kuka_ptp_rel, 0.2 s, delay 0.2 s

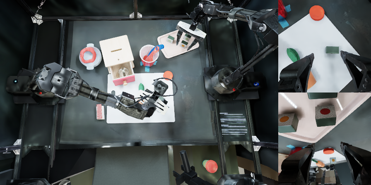R joints -61 6 31 23 67 52, 201 -257 68, -36 21 -91, -54 -84 2, 57. L joints -19 38 -23 38 64 -90, -81 -103 88, 45 -40 -80, -58 -81 7, 60. Camera -240 -2 888, 22 -1 -98, -2 -100 1

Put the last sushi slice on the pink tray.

R: PTP_REL {A1 10.13, A2 -3.46, A3 4.55, A4 3.18, A5 -5.50, A6 8.29}
R: GRIP(57.8)
L: PTP_REL {A1 0.54, A2 -4.04, A3 6.23, A4 -2.57, A5 0.88, A6 -8.83}
L: GRIP(59.5)
